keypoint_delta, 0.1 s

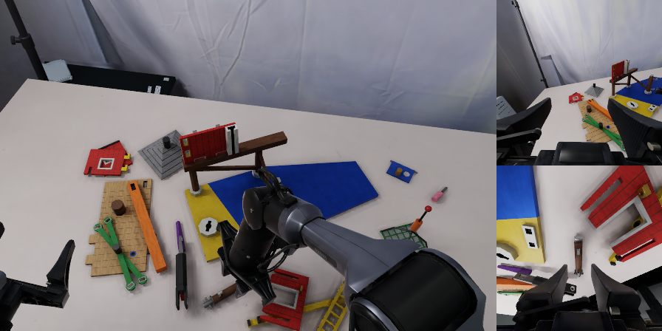R -23 685 261, -25 96 -15, 51 0 -86, 40. L -321 519 257, 14 10 98, 96 22 -16, 100. Camera 734, 0 79 61, 100 0 0

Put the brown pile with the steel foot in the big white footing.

R498502501502501493498500501
